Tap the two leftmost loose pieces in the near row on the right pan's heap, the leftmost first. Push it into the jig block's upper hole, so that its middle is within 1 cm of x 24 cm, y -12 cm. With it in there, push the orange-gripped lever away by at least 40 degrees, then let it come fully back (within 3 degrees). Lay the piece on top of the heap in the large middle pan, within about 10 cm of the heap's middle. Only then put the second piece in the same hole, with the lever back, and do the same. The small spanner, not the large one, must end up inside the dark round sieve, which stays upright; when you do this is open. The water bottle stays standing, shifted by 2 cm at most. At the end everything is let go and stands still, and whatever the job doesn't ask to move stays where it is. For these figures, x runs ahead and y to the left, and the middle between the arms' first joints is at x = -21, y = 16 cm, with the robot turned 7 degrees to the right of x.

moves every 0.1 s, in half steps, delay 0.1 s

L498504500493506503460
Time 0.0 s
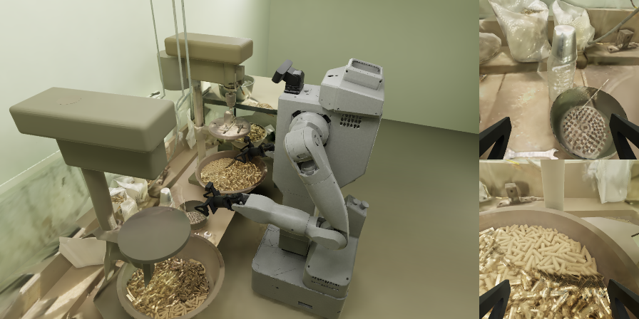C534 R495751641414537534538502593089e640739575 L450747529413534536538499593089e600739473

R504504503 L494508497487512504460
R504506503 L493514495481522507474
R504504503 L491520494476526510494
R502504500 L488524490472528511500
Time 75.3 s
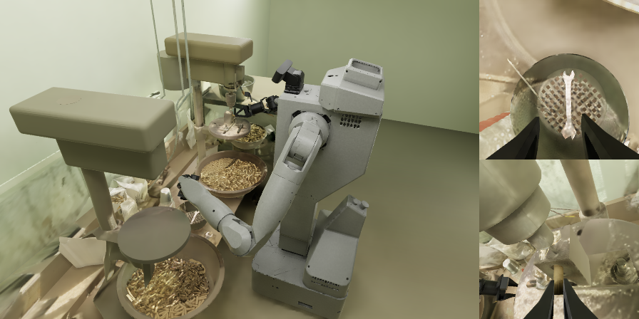C534 R492683637407537503521546586009e634716660 L435768557499589546597513478038e508727451

R487492502498498486493e467454561
R485492505499498492493e483438564
R491496505
R491496505501500494493
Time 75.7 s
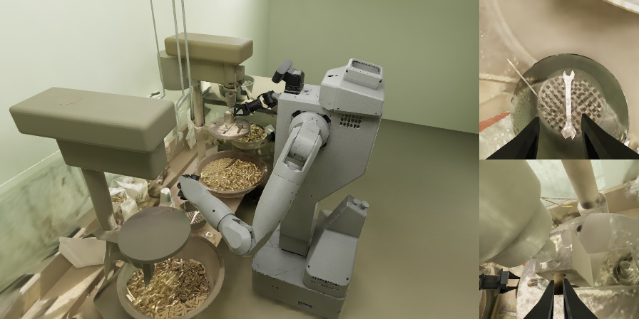C534 R490682638411546501524545586009e628709670 L435768557499589546597513478038e508727451

R489496502497500493493e490444547
R489496502e497446542
R497496506e503460527
R497500504500500500521
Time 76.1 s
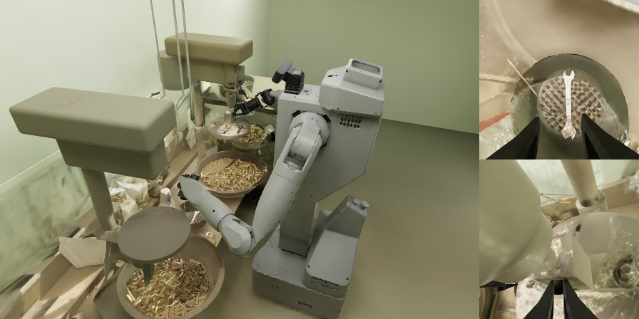C534 R489682638413550501526544586009e626701676 L435768557499589546597513478038e508727451

R498500502498500502521
R497500504498500502516
R499502508
R499502508
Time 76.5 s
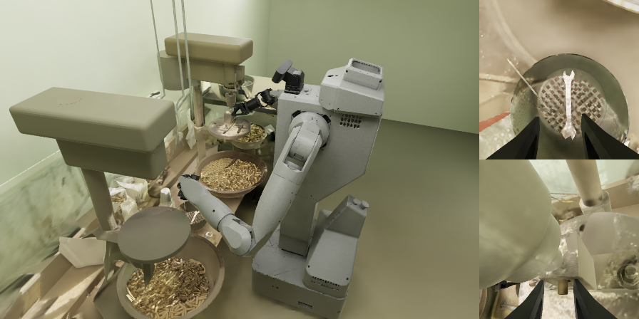C534 R489682637413549499524545586027e627700677 L435768557499589546597513478038e508727451

R499502508
R499502506
R499500506
R499500506
R499502506
R499502506
R499500506
R499500506
R499502506
R499502506
R499500506
R499500506
R499500506
R499500506
R499502506
R518500499502502498492
R538500492502502500492
R558492482496498501485e571472490
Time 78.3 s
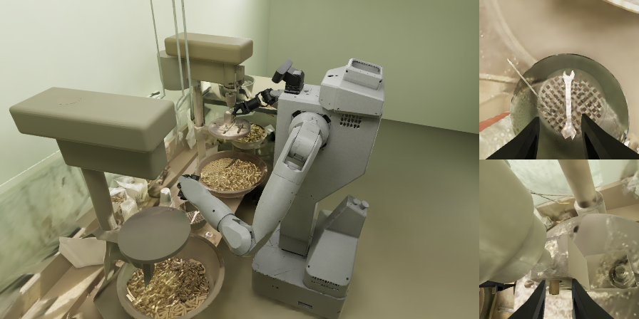C534 R490682640413549503527544586022e629700676 L435768557499589546597513478038e508727451

R575486468489492502488e585478476
R571484476490494500491e584480472
R563458509479492504500e578498459
R556436538468490509500e571508454
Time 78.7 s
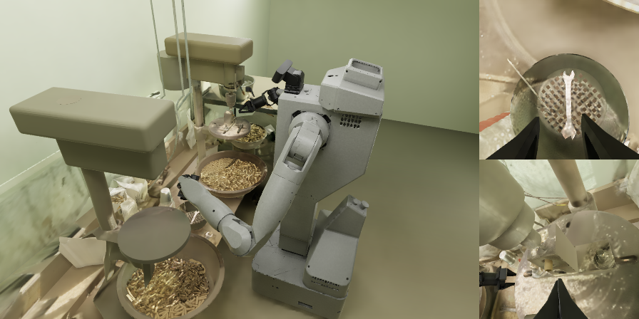C534 R499678641412547502527547584000e639699673 L435768557499589546597513478038e508727451

R549422567461492512500e560510458
R540422582459494513500e546500469
R507440564470494509500
R475468536483496503500
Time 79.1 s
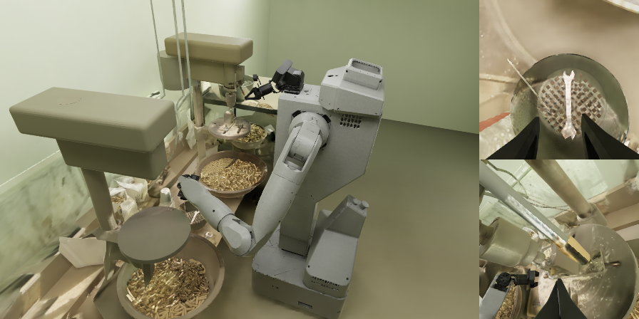C534 R506664655408539490520567572000e648698668 L435768557499589546597513478038e508727451

R450490507494492501500
R440496508500494502500
R437502513
R443494510
